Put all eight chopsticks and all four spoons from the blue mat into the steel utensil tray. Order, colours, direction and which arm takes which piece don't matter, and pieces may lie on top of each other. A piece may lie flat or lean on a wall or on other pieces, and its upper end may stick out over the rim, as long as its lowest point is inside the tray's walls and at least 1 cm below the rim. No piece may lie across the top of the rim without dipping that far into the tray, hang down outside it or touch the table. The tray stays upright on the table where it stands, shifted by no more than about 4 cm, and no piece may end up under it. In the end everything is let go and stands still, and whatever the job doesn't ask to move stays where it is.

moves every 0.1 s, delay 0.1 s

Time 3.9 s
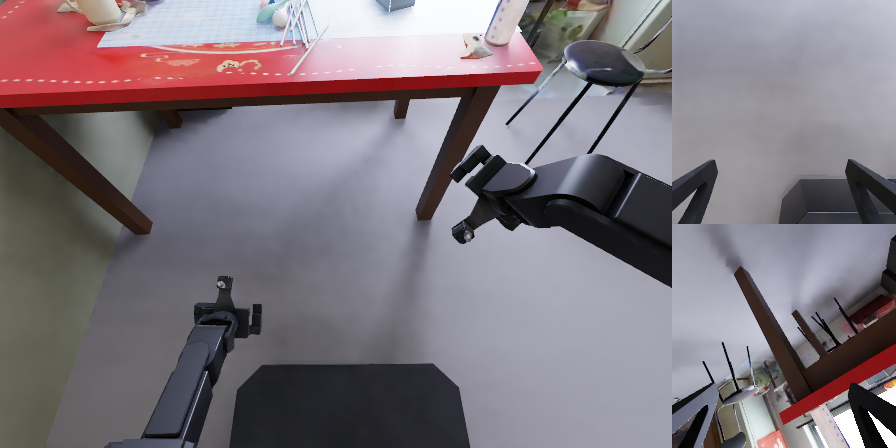C560 R564613335500575566422458547099e623562265 L437689294496583556600506498099e433605204

R485479485493490497500 L498518459493498499500
R486478485493490497500 L499517458493498498500
R487478484492489496500 L498516457493498498500
R487479485493490496500 L498514460493499499500
R487478485493490496500 L497514460493498499500
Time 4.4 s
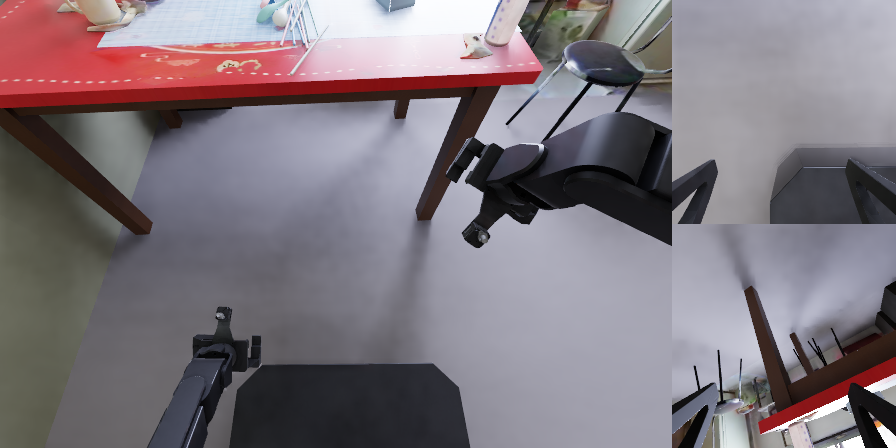C560 R558603328496584554413470539099e623552273 L437695277497588548600504498099e433603195

R484479482491489497500e496471522 L498514460493498499500
R483479487493490498500e495471522 L498513463494499499500
R485477490494490496500 L498514461494499499500
R483478482491489495500 L497514459493498499500
R482482486494490497500 L497512465493498499500
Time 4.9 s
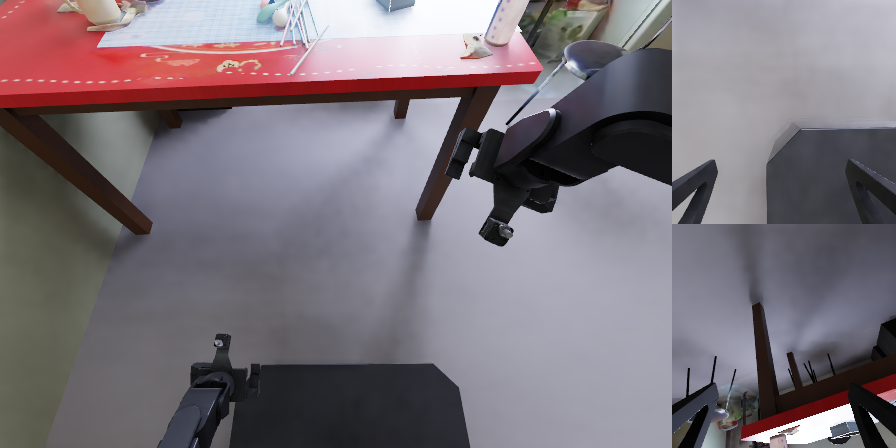C560 R551594318494593535406483529099e620538282 L438700262499591542600502499099e433601189

R488477494496490495500 L497512464494499499500
R486479482489489495500 L497513463494499499500
R489482491494492496500 L496511468494498499500
R490482493496493497500 L495508478496498500500
R491489484491492496500e485465512 L494503491
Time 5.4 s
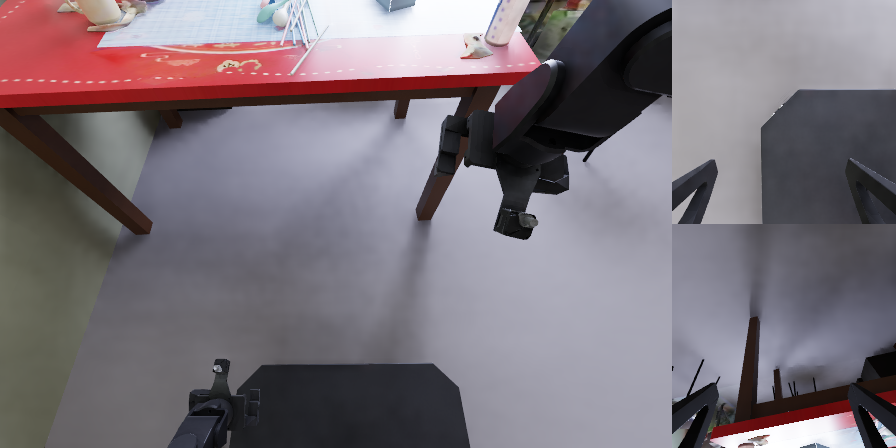C560 R546584313495597524402491516099e614520292 L438704251500593537600500499099e433599184

R489483489493491496500e482458513 L496502495
R494487495497495497500 L496502494
R496494493496496497500 L496502495
R495496489494495498500e488475505 L496502495
R494493494497495498500e486468504 L497502495
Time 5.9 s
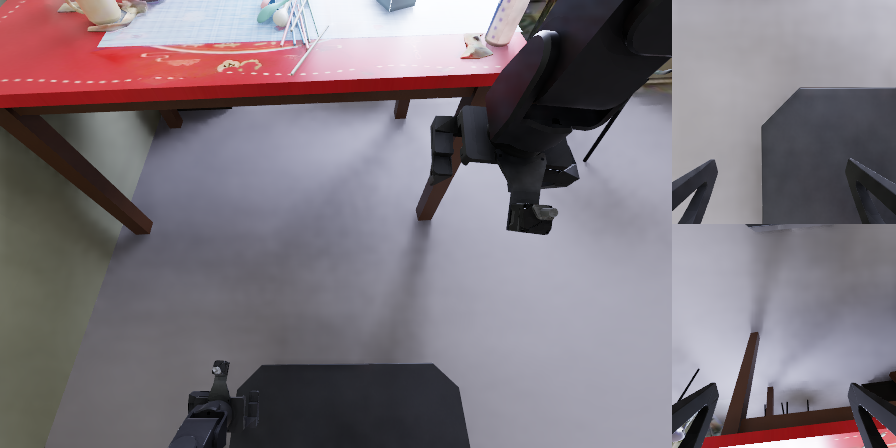C560 R541579308496599514400496506099e608507295 L438704251500593536600500500099e433599184

R499491496499496497500 L497502496
R498496493497497497500 L498501497
R497498491496497498500e488478502 L499501498
R496497492496496499500e487472501
R501493497498497497500
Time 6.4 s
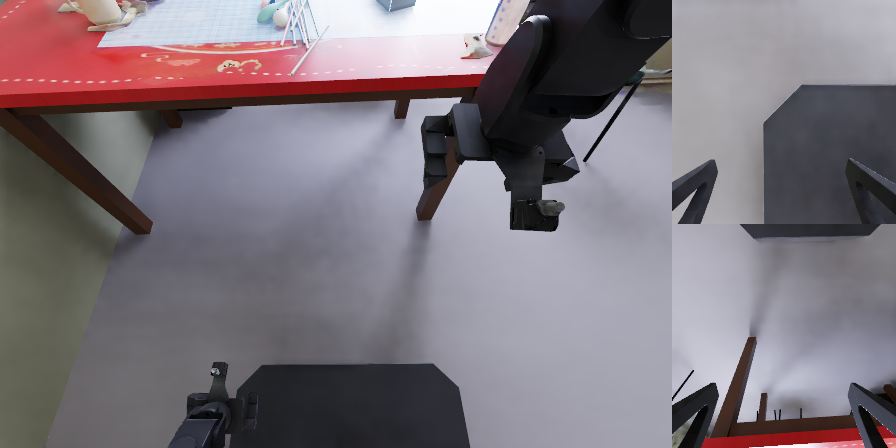C560 R539575306498600510400498501099e603497296 L437704250500593536600500500099e432599184

R500498497499498498500
R499501496e492488500
R500502496e494489500
R503500498
R501501497
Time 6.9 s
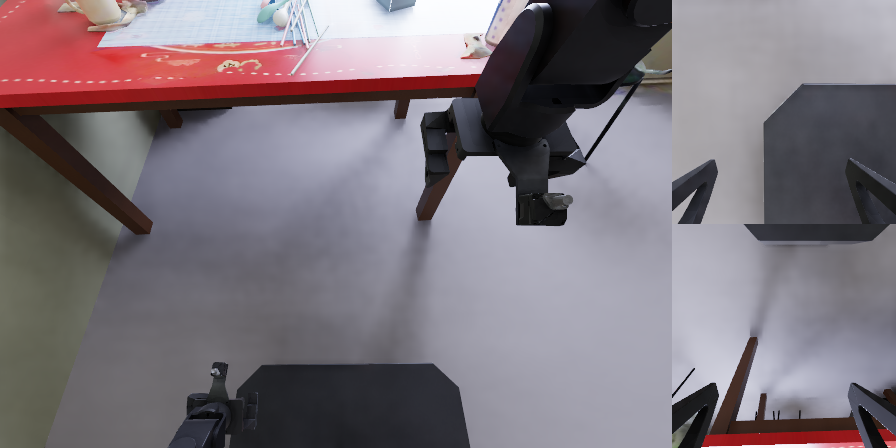C560 R539574306500600509400500500099e601490296 L437704250500593535600500500099e432599185

R500501497
R500501498
hold
B505502500
B509504501
B514505501
B518507500
B519507500
B520508500
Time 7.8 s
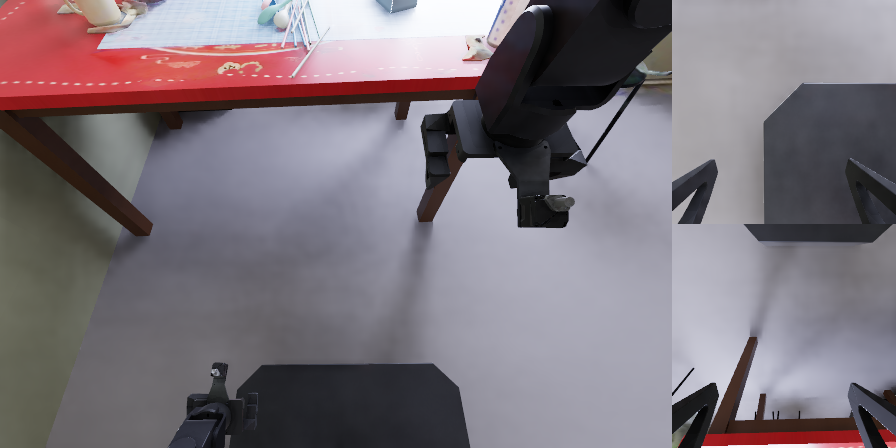C559 R540572310500600509400500499099e601488300 L437702254500594535600500500099e433596188

B520508500
B520508500
B520508500
B520508500
B519508500
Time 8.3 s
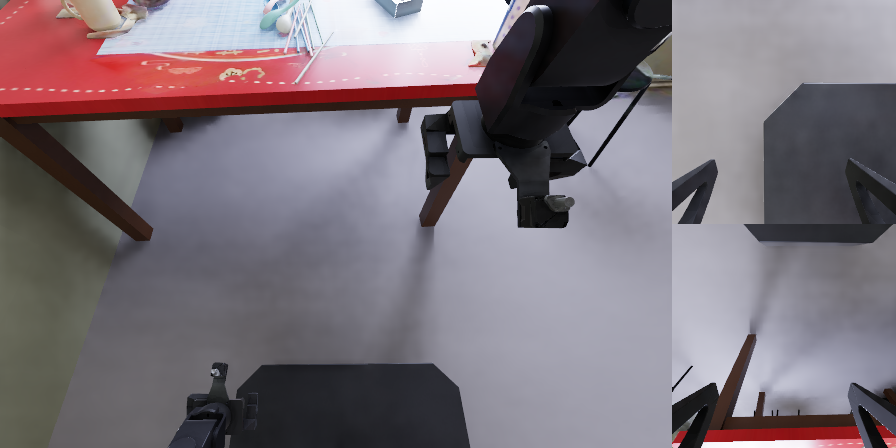C560 R540575311500600509400500498099e601491302 L439705253499594535600500502099e435600188

B519508500
B519508500
B519507500
B520507500
B520507500
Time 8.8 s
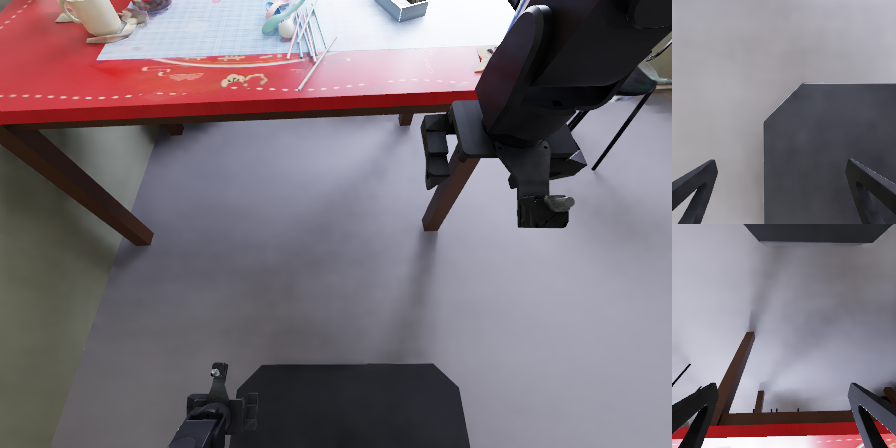C560 R539573307500600509400500502099e599489296 L435703253501594535600500498099e429598188

B520508500
B520508500
B520508500
B519508500
B519508500
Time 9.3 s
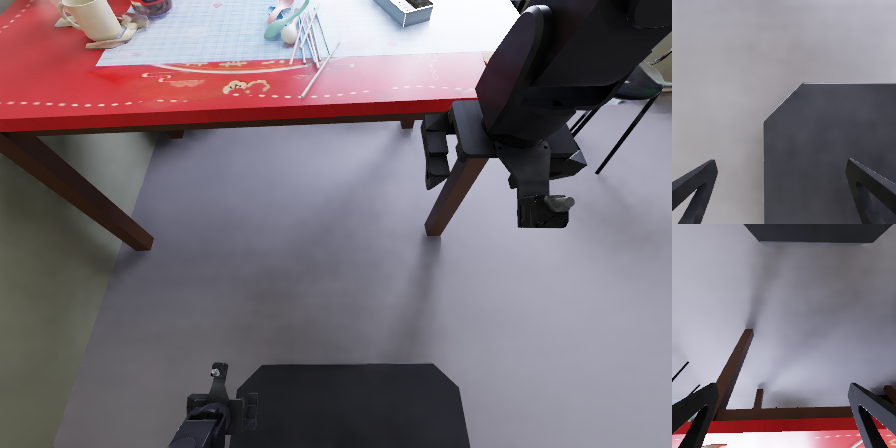C560 R542576308500600509400500499099e603492300 L440706251499594535600500501099e436600186

B519508500
B519508500
B520508500
B520508500
B520507500
